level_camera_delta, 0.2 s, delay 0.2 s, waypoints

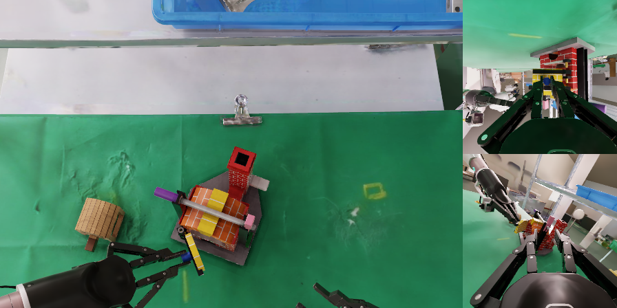R 114 725 37, -76 -1 65, 59 -42 69, 34. L -82 810 104, 84 42 35, -38 -1 92, 14. Camera 891, 0 94 33, 100 0 0

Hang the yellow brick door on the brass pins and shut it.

R500500499500500499501 L498497500494507497486
